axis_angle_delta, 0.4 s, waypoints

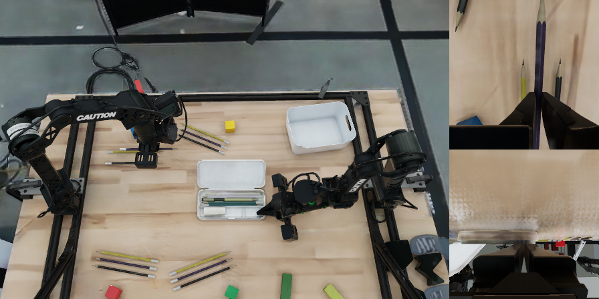R -35 -109 20, -8 87 -49, -100 -9 0, 0. L 164 214 59, 0 0 -100, -100 2 0, 5. Camera -302 -3 1035, 42 0 -91, -2 -100 -1

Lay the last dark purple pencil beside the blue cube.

right position: 0.0 -0.2 -0.4; rotation: -0.95 0.19 -0.27 1.3
left position: -0.7 5.2 -2.2; rotation: 0.90 -0.01 0.44 1.2; gripper: 0.0
